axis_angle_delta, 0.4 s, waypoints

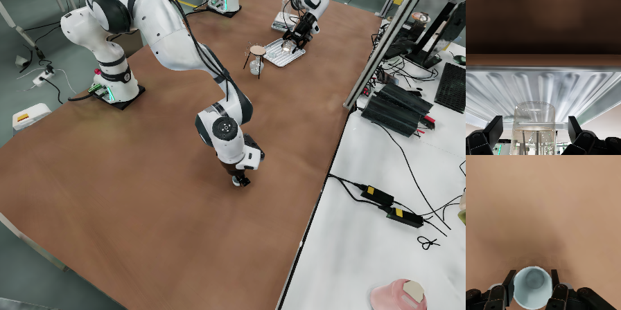R 702 -677 31, 11 21 -97, 87 -49 0, 44. L 540 265 27, -22 -76 -61, 96 -28 0, 80. Camera 858 -1137 869, -22 53 -82, 88 47 7

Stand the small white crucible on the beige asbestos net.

right position: -1.7 4.5 8.7; rotation: 0.88 -0.33 0.33 0.1; gripper: 0.5
left position: 1.1 4.6 6.2; rotation: -0.34 0.81 -0.48 0.3; gripper: 8.0
